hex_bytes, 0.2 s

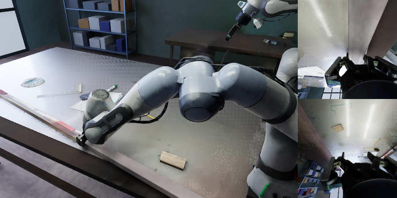R 471 321 1292, -42 88 23, -51 -2 -86, 88. L -309 710 823, -35 91 23, -56 0 -83, 57. Camera 728, 0 49 87, 100 0 0

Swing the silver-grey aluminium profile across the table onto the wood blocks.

800800800800800800000800800800800800800D08
